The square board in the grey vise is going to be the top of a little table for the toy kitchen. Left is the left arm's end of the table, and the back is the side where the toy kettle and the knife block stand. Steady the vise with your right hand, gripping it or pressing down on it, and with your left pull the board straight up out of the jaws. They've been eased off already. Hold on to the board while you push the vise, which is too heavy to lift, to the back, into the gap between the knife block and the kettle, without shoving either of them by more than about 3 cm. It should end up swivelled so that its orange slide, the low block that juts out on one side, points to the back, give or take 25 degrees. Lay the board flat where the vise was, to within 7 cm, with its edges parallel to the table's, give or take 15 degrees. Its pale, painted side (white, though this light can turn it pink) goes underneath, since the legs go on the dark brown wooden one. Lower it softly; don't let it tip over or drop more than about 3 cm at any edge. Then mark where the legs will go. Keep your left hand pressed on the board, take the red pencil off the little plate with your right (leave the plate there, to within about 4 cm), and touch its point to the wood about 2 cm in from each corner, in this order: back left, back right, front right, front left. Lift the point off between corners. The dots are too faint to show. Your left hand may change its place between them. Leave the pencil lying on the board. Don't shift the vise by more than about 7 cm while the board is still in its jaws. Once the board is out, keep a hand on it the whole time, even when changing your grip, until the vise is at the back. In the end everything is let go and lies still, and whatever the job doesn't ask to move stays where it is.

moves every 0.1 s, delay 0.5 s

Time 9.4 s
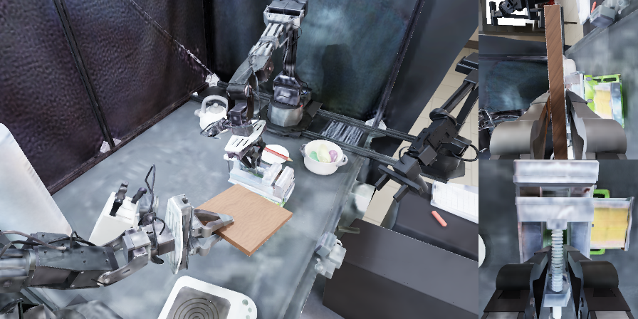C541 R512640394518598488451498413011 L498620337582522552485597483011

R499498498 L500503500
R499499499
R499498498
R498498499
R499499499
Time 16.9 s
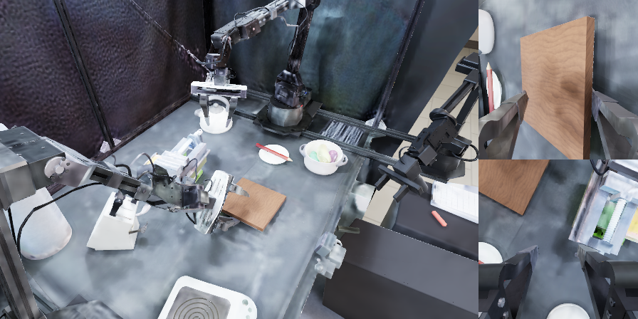C541 R485625425493596472400494505045 L505657376562566543463573442061

R537528512502479495500 L496502495523516512496
R536528512501479495500 L497503494524516512500
R537527512501479494500 L499503495525516513493
R536527513501479494500 L500504496525516514495
R537527513501479494500 L501507495525515517494
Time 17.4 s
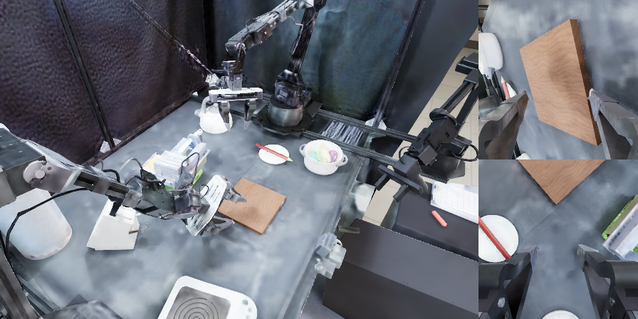C541 R501632430502595469405492470045 L502654372564562546447578468061

R537528513501479494500 L502508496526514518495
R533524512501483494500 L503512497526513520484
R529521512502486494500 L504514499526513521485
R521515509502492494500 L504515500525512523477
R516511507503496495500 L505516501525512524483
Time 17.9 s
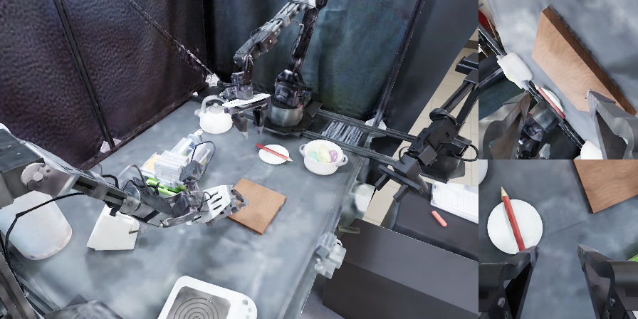C541 R512641433513595471420493441045 L502651373565553554430569518055

R512509506503499495500 L506517501522510521477
R512509506503499495500 L506517502519508517484
R512509506503499495500 L504523501510504510481
R511509507503499496500 L502529500503501504488
R508506505502499497500 L500528499
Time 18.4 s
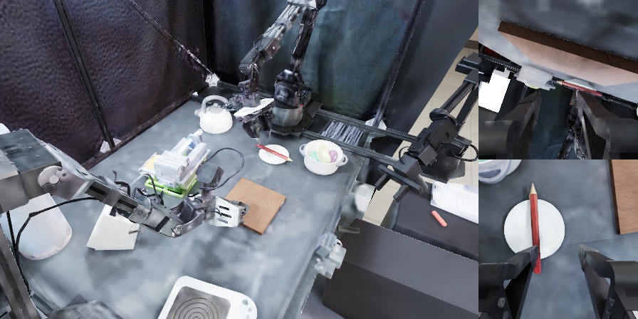C541 R520646435520594473434493425045 L504652375562546563423526558030

R506504503 L500525498
R503502502 L500518496
L498516495497501503500
L497516494496501503500
L496517493496501503500
